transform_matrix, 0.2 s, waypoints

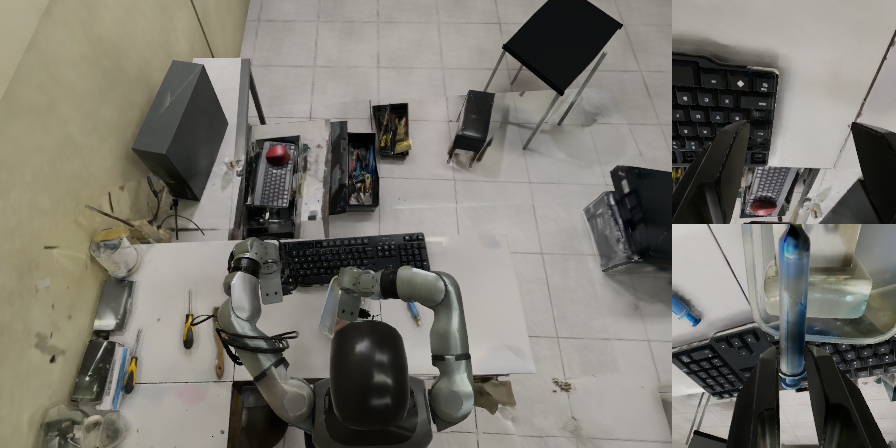R 275 2 115, 17 -15 -97, 32 94 -8, 13. L 308 233 109, 2 12 -99, -16 98 12, 59. Camera 15 49 1096, 40 1 -91, -2 -100 -2
right matrix: -0.931 0.322 0.171 0.275 0.300 0.943 -0.145 0.002 -0.208 -0.084 -0.974 0.115; gripper: 0.013
left matrix: -0.987 -0.157 0.017 0.308 -0.154 0.980 0.125 0.233 -0.037 0.120 -0.992 0.109; gripper: 0.059

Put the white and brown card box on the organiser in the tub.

right matrix: -0.926 0.301 0.226 0.252 0.289 0.953 -0.087 0.048 -0.241 -0.015 -0.970 0.121; gripper: 0.000
left matrix: -0.987 -0.158 0.018 0.309 -0.154 0.980 0.126 0.233 -0.037 0.121 -0.992 0.109; gripper: 0.058
